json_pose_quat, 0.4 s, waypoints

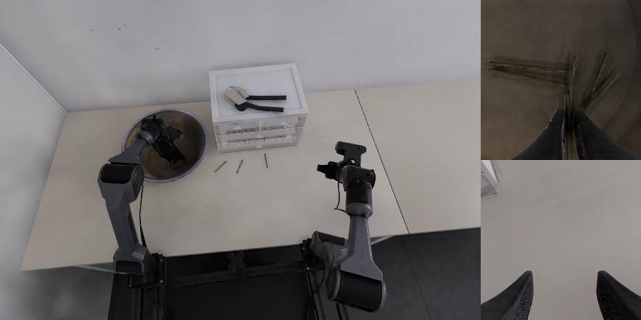R 221 -376 196, 48 -18 -86, -33 -94 2, 50. L 399 218 41, -7 -5 -100, -56 -82 8, 7. Camera -115 -32 988, 46 -2 -89, -9 -100 -2
{"right": {"position": [0.221, -0.376, 0.196], "rotation": [0.053, 0.950, -0.161, 0.261], "gripper": 0.050}, "left": {"position": [0.399, 0.218, 0.041], "rotation": [0.034, 0.955, -0.294, -0.028], "gripper": 0.007}}

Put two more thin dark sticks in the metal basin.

{"right": {"rotation": [0.054, 0.950, -0.160, 0.261]}, "left": {"position": [0.398, 0.216, 0.044], "rotation": [0.033, 0.954, -0.298, -0.026], "gripper": 0.000}}
